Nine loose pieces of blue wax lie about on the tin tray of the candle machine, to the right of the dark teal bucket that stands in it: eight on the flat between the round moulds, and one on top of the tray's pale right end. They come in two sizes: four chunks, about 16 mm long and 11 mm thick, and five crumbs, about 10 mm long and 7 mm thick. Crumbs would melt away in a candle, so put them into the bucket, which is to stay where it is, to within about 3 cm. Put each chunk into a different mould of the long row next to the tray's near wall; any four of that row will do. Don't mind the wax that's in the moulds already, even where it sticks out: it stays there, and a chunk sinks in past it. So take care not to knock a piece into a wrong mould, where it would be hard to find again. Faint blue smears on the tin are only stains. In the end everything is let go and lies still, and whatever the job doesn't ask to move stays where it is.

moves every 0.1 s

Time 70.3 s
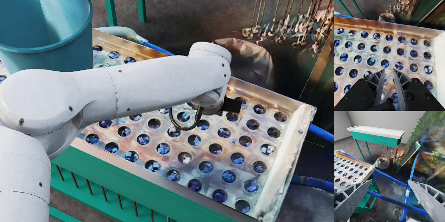C552 R618656354507559581600498493082e612640227 L522696400510592537595502469018e451614338

L527522484497503500500e521518499
L523518486497503500500
L518513490498503500500
L511508494
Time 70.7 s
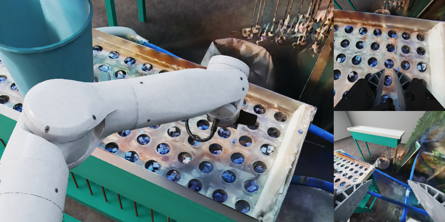C552 R618656354507559581600498493082e612640227 L531703396511593534594502465018e459619337

L509507494
L510507495
L510508494499501500500
L508507495
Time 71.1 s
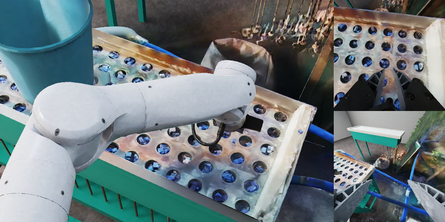C552 R618656354507559581600498493082e612640227 L534705394512593534593501464018e461620337

L507506496499501500500
L507505496
L506505496
L507506495499502500500
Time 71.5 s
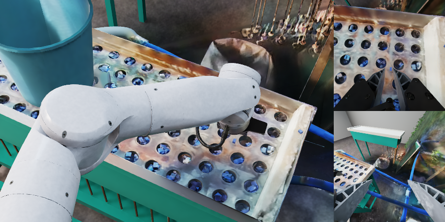C552 R618656354507559581600498493082e612640227 L537706393512594533593501463018e464621337

L505505497
L501503498
L500502499
L500502499
L500502499
L500502499
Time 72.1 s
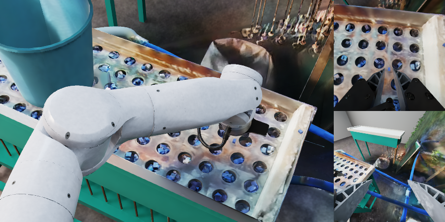C552 R618656354507559581600498493082e612640227 L538707392512594532593501462018e465621336

hold
hold
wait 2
L500506500
L501512501500502500500
